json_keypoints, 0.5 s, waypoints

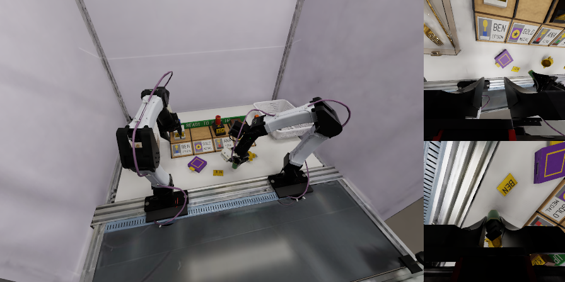R 110 -52 72, -10 44 -89, 85 50 15, 32. L 222 233 204, 30 -17 -94, 11 -97 21, 50. Camera -432 176 756, 72 -14 -68, -19 -98 0
{"right": {"points": [121.5, -105.0, 179.1, 87.4, -64.7, 68.2, 132.0, -38.6, 76.3]}, "left": {"points": [186.5, 252.8, 317.0, 226.4, 198.9, 211.6, 218.5, 266.7, 197.0]}}

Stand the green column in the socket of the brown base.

{"right": {"points": [132.8, -104.2, 220.1, 170.1, -30.6, 132.4, 177.7, -19.5, 147.2]}, "left": {"points": [250.0, 137.5, 284.9, 246.1, 46.9, 199.1, 214.1, 101.7, 170.7]}}
